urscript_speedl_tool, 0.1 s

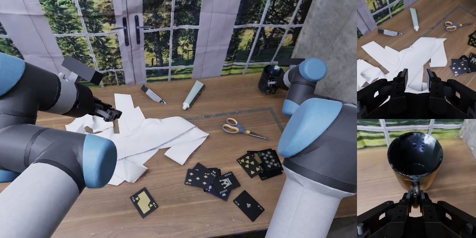R 432 683 735, 2 80 59, 100 -1 -2, 13. L -181 451 393, 34 82 46, 81 0 -59, 32. Camera 775, 0 78 63, 100 0 0

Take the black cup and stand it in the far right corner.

speedl(in_tool([0.000, 0.000, 0.000, 0.04, -0.04, 0.01]), a=5) # right
rq_move(97) # right
speedl(in_tool([0.000, 0.000, 0.000, 0.00, 0.00, 0.00]), a=5) # left
rq_move(159) # left
